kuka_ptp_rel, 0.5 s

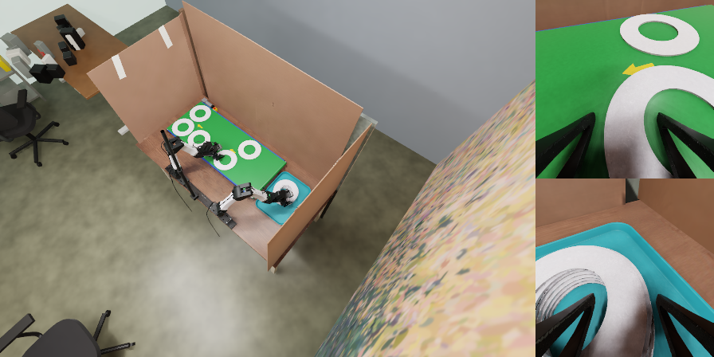R joints -38 126 71 14 -10 -6, 452 -571 46, 70 -37 -61, -47 -88 0, 78. L joints -16 97 32 27 2 2, 385 130 68, 74 -28 -61, -34 -94 1, 79. Camera -278 -984 2001, 34 30 -89, 66 -75 0

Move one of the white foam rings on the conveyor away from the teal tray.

R: GRIP(58.6)
L: PTP_REL {A1 0.01, A2 -0.01, A3 0.01, A4 0.10, A5 0.08, A6 -0.11}
L: GRIP(59.6)
